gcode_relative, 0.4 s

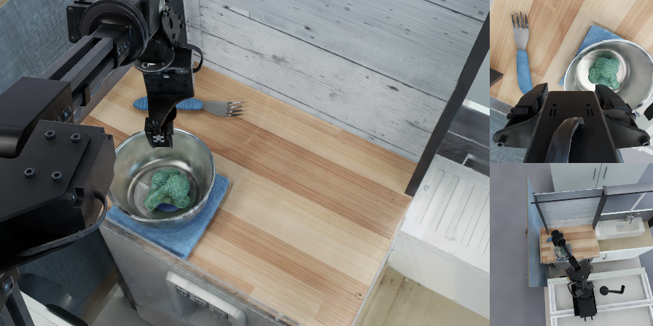R 309 115 92, 1 2 -100, -88 -47 -2, 51. Camera 14 -139 606, 47 25 -85, 47 -88 0

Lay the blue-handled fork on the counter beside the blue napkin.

G91 G1 X42.1 Y18.5 Z-10.1 A0.0 B0.3 C-9.0 S51.8
